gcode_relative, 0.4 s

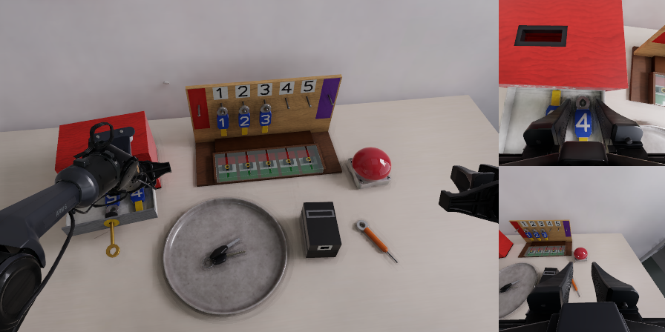R 264 -322 308, 86 -4 -50, -5 -100 -1, 32. L 474 222 85, 49 10 -87, 19 -98 -1, 44. Camera 14 24 698, 61 -7 -79, -12 -99 0

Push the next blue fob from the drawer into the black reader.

T1 G91 G1 X0.0 Y0.0 Z0.0 A0.0 B0.0 C0.0 S32.2
T2 G91 G1 X0.8 Y0.8 Z-0.1 A0.0 B0.0 C0.0 S44.6
